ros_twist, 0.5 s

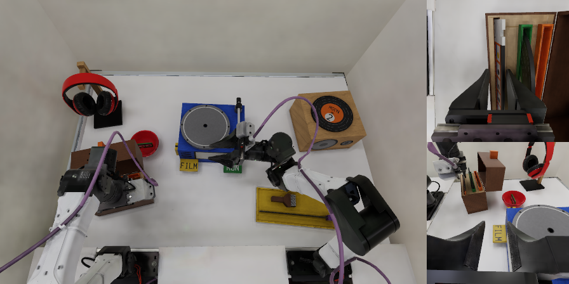R 313 35 191, 9 99 5, 100 -9 0, 36. L 179 345 126, 7 2 -100, 97 22 7, 24. Camera 35 49 887, 41 -2 -91, -1 -100 2

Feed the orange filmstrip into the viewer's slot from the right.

right_twist: {linear: {x: 0.000, y: 0.000, z: 0.000}, angular: {x: 0.00, y: 0.00, z: 0.00}}
right_gripper: {position: 0.036}
left_twist: {linear: {x: -0.001, y: 0.000, z: -0.013}, angular: {x: 0.00, y: 0.00, z: 0.00}}
left_gripper: {position: 0.025}
